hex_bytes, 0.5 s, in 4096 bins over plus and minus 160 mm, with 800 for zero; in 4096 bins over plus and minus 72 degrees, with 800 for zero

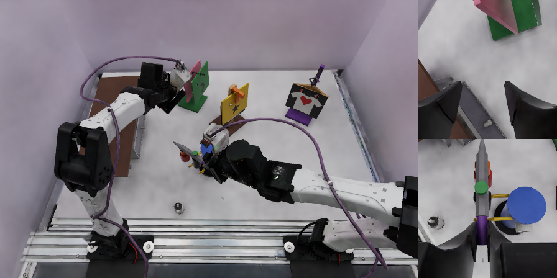R -23 652 336, -72 43 55, 60 -1 80, 13. L -175 685 630, 23 65 73, 70 41 -58, 58. Camera 827, -2 84 54, 100 3 0

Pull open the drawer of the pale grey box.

800800800800800800FFF495802687650641AFA55C
